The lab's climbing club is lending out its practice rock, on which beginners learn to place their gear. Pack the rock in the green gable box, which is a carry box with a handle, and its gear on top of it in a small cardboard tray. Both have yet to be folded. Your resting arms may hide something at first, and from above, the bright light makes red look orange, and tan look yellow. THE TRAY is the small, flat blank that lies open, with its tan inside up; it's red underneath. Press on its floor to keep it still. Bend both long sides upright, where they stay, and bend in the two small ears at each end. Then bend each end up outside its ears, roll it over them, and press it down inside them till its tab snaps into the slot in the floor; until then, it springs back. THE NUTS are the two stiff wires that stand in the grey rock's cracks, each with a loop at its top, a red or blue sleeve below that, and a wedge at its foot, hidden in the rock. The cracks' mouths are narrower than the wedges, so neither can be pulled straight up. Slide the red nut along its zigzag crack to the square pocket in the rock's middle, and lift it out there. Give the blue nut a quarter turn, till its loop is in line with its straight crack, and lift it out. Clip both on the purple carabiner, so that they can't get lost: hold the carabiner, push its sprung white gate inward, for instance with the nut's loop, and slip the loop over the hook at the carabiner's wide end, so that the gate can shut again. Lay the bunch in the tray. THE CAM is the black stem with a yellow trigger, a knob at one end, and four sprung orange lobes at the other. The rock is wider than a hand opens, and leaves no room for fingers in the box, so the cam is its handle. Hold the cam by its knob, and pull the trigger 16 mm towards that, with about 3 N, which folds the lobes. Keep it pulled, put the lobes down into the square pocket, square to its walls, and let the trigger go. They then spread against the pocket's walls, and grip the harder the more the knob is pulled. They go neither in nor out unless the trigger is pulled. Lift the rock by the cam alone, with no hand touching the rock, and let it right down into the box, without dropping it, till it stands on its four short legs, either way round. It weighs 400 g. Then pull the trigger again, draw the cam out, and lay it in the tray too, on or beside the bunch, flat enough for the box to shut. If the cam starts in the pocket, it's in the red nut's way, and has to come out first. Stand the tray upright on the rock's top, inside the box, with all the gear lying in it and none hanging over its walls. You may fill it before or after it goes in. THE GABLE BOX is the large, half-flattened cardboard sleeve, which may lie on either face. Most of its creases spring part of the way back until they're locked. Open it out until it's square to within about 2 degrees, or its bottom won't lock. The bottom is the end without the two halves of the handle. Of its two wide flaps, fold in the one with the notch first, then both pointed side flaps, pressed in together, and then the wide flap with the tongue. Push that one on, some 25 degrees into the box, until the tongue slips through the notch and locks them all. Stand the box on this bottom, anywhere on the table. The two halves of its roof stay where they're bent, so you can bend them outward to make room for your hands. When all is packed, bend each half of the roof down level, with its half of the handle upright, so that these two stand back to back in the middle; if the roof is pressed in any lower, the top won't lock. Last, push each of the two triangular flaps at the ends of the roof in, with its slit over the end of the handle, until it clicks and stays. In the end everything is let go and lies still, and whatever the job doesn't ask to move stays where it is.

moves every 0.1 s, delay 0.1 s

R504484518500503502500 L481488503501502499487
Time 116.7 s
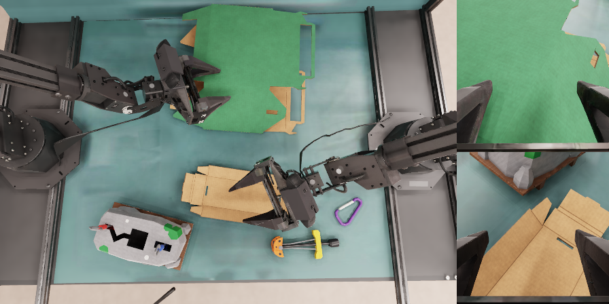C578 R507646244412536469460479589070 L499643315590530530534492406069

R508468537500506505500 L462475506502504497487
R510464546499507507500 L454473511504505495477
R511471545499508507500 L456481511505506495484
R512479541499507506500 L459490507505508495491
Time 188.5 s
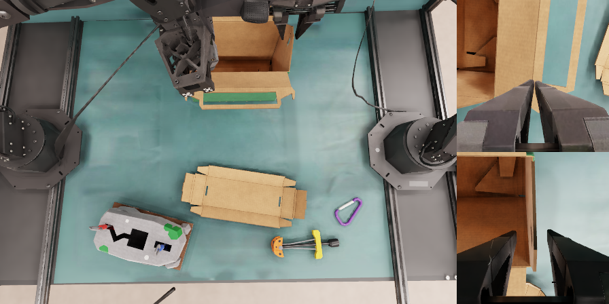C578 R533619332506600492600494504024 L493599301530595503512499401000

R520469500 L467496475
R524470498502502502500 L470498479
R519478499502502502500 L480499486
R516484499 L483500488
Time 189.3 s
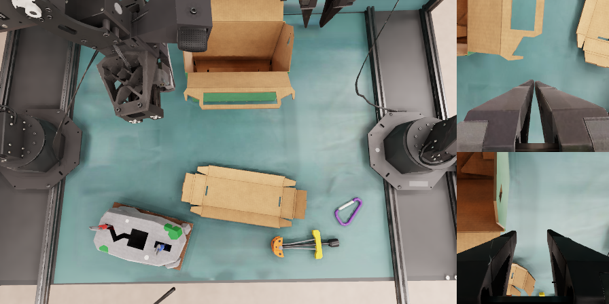C578 R542607329505600492600495504024 L479596291531595502510499400000

R510490501 L489502493501500501500
R509490501501500501500 L489502493
R510490501 L489502493
R507493502 L492503495
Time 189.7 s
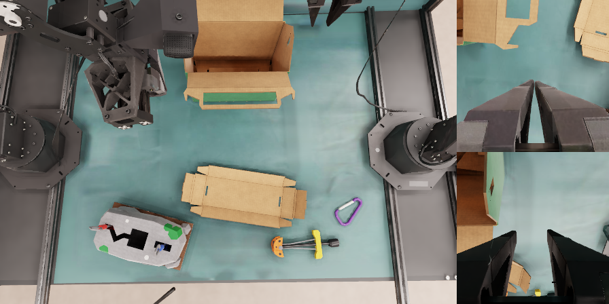C578 R544605329505600492600495504024 L476595289531595502511499401000

R505497503 L495503497
R504498503 L497504498
R503497503 L498504498
R503496503 L497503498
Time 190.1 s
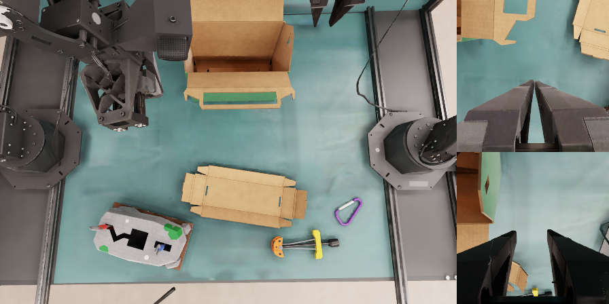C578 R545605328506599492600494505024 L475595288531595503511499401000

R502495503 L498504498
R502495503 L498504498
R502495503 L498504498
R503495503 L497504498
R503495503 L497503498
R502496503 L497503498
R501497502 L498504498
R502497502 L498504498
R502497502 L498504498
R502497502 L498504498
R501497502 L497503498
R501497502 L498503498
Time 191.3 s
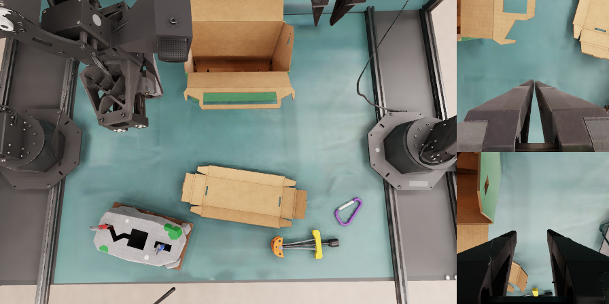C578 R545605329506600492600495504024 L474596288531595503510499401000

R501497502 L498502500
R501497502
R501497502
R501497502
R501497502
R501497502
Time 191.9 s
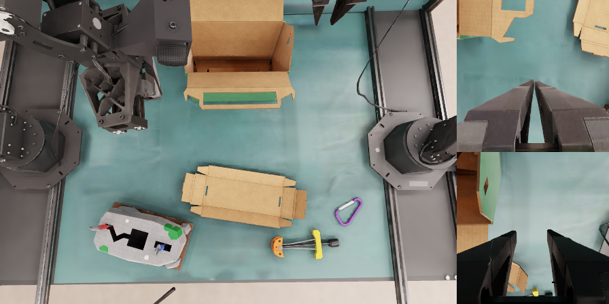C578 R546605329505600492600495504024 L474596288530595503510500401000

hold
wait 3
R497499477505493501500
R495498455511486503500
R492501440513481504505
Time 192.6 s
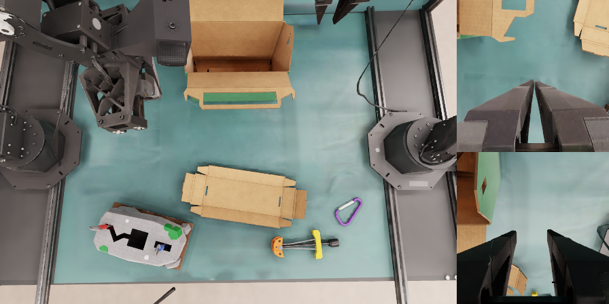C578 R546604326504600497600496507024 L474596288530595503510500401000

R492505440512479504505
R495508448512481504506
R496509452511481504500
R495509453510480505500
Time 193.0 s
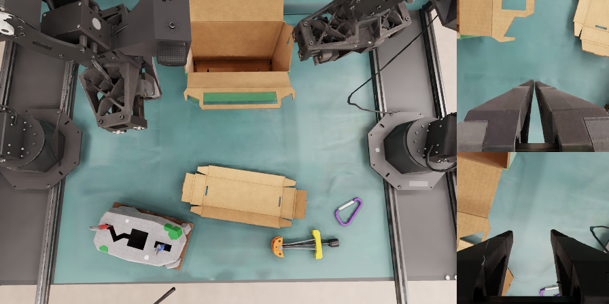C578 R543603306496599513595500530030 L474596288530595503510500401000

R495509453509480506500
R495509454509480507505
R495510454509480507505
R495509455508479507505
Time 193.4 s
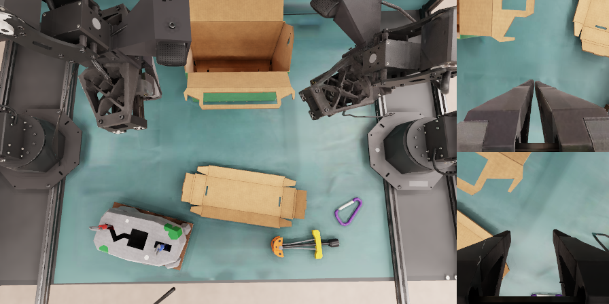C578 R542604290483596521585504552034 L474596288530595503510500401000

R495510454507479507500
R493515453507479506500
R492520451508479505500
R490530450509478503505
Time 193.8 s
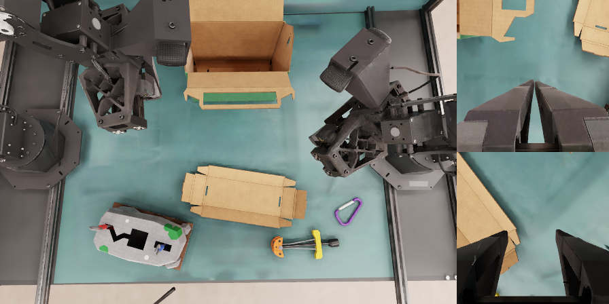C578 R540606274467592523569507572038 L474596288530595503510500401000

R488539450510478501505
R486551454512480499505
R485557457513481498500
R485561461513482498500
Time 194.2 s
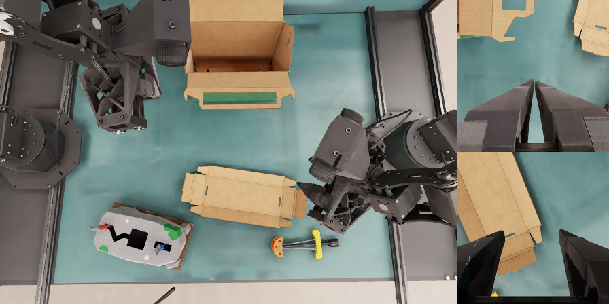C578 R535617257458588523549500587044 L474596288530595503510500401000

R485562463512482498500
R485562463511482498506
R486562464510483498506
R486561465508483498505
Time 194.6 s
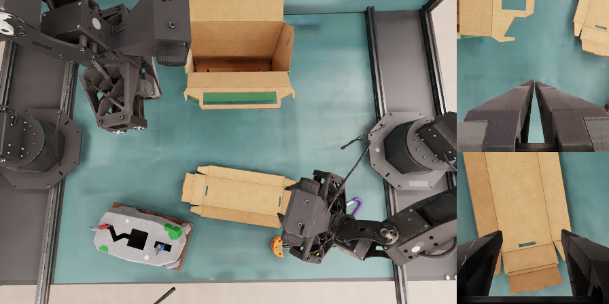C578 R529636245453585525530489595048 L474596288530595503510500401000

R485559466507484499500
R491541479504490499500
R496520490502495499500
R499509497
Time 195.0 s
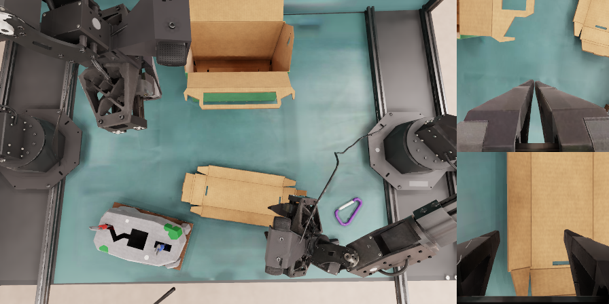C578 R525651236450584523515483597051 L474596288530595503510500401000

R500506498
R501505498
R501505498
R501505499
R501505499
R501505499
R501506499
R501506499
R501505499
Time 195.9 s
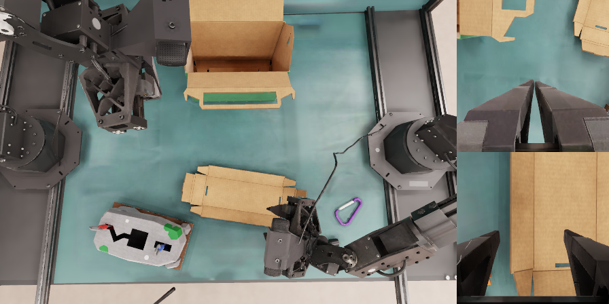C578 R524652235450584522515483597051 L474596288530595503510500401000

R502504499
R501503500
hold
R501502499
R501502500
R501502499
R501502500
R501502500
R501502500
R501502500
R501502500
R501502499
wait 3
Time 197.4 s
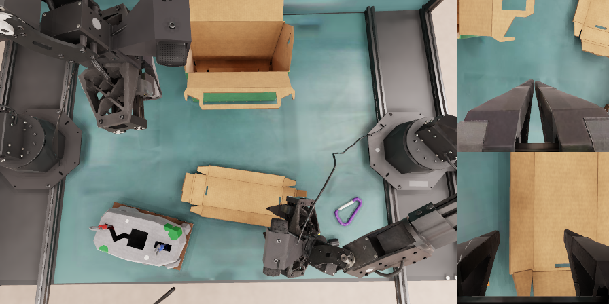C578 R524653235451584523514482597051 L474596288530595503510500401000

hold
R491506502502501500500 L501499499
R481513505504503500500 L502498499
R473515506505504500500 L502498499
R471515507505504500500 L502498499
R480520506507503500500 L502499499
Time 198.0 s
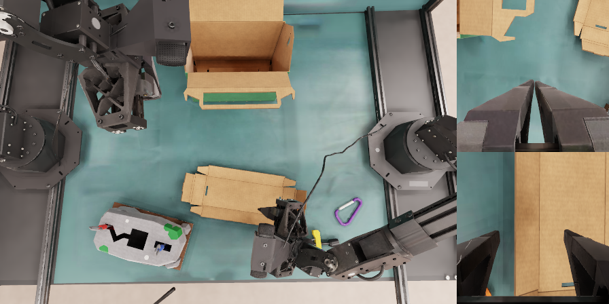C578 R518658235452583527515477596051 L474596288530595503510500401000

R489525504508501500500 L502499499
R495517503506501500500 L502499499
R498506501 L502499499
L502499499
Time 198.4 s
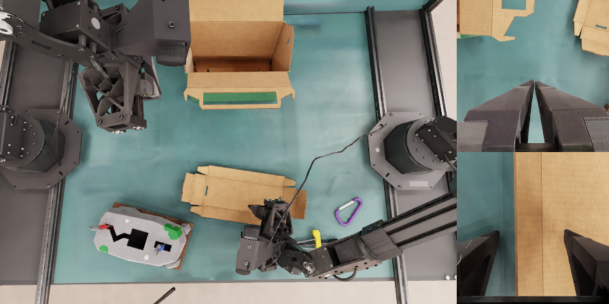C578 R514665237453581534516470594051 L474596288530595503510500401000

L502499499
R502501503500501500488 L502500499
R503503506500501499488 L502501499
R503504507500501499482 L502501500
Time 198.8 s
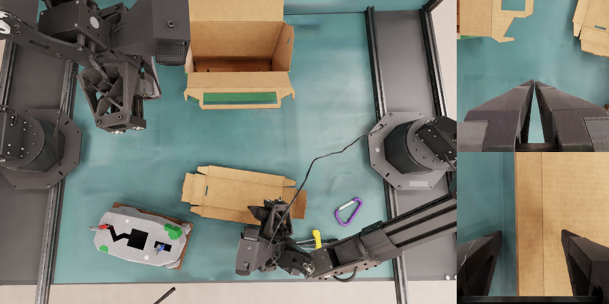C578 R514665237452581535516469594044 L474595288530595503510500400000

R503504508501501499488
R502503507501501499493
R502503507
R501498508500502500485
